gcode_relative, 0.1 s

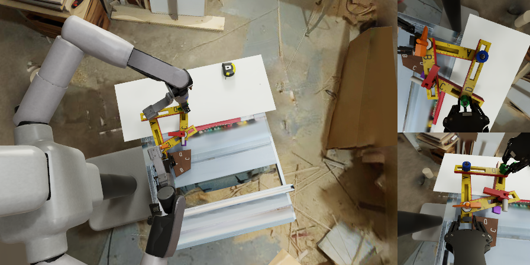R 337 46 66, -3 64 -77, 100 6 0, 36. L 465 234 91, 0 -1 -100, -32 95 -1, 26. Camera 460 -84 1135, 4 18 -98, 97 -23 0

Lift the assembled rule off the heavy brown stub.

T1 G91 G1 X-1.9 Y14.6 Z-1.5 A0.0 B0.0 C0.0 S28.9
T2 G91 G1 X-1.9 Y14.7 Z-1.7 A0.0 B0.0 C0.0 S19.2
